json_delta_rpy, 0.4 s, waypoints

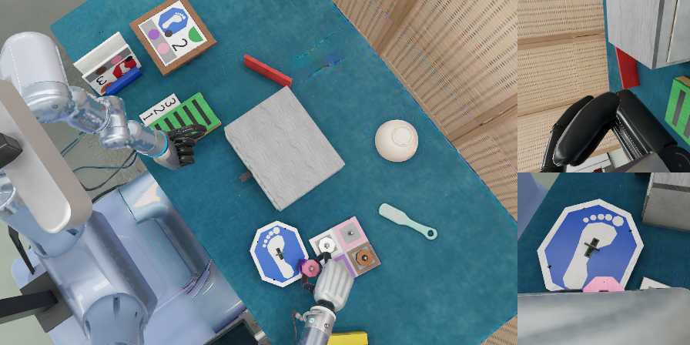R 383 -268 70, -23 66 -72, 96 27 -5, 40, tips -23 88 122, -41 118 147, -39 76 93, -50 75 74, -64 75 60. L 356 146 181, 94 14 -30, -31 8 -95, 22, tips 10 95 118, 34 111 147, 30 71 85, 43 79 70, 57 75 56. Camera 304 -154 1217, 10 14 -99, 82 -58 0

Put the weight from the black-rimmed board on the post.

{"right": {"position": {"x": -3.3, "y": 0.4, "z": -13.0}, "rotation": {"roll": -0.1, "pitch": 0.1, "yaw": -0.2}, "grip": 0.19, "thumb": {"thumb_x": 0.0, "thumb_y": -0.1, "thumb_z": 0.1}, "index": {"index_x": 0.0, "index_y": -0.3, "index_z": -0.1}, "middle": {"middle_x": 0.0, "middle_y": 0.0, "middle_z": -0.1}}, "left": {"position": {"x": -0.1, "y": -0.2, "z": 0.0}, "grip": 0.26, "thumb": {"thumb_x": -0.1, "thumb_y": 0.1, "thumb_z": -0.3}, "index": {"index_x": 0.0, "index_y": -0.6, "index_z": -0.2}}}
